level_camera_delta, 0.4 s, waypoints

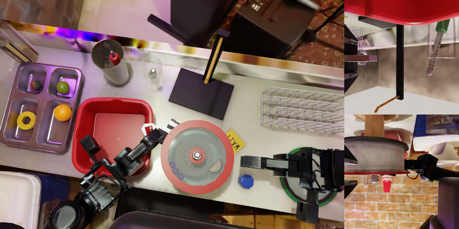R 189 631 27, -99 0 11, 0 -100 0, 24. L -40 664 95, 73 -2 68, -2 -100 -1, 42. Camera 802, 0 97 23, 100 0 0

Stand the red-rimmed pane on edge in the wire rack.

R475500503500500500494 L498503500499499502458
